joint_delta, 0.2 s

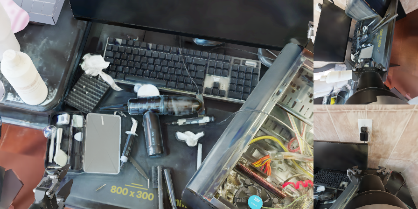R joints -122 -47 67 105 129 -2 30, 653 -216 290, 78 11 -61, 15 -99 1, 102. L joints 128 -88 -56 -130 60 -20 22, 272 300 67, 82 -14 -55, -57 -16 -80, 46. Camera 98 54 975, 40 8 -91, 20 -98 0

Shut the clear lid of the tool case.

L507538596530627553399492
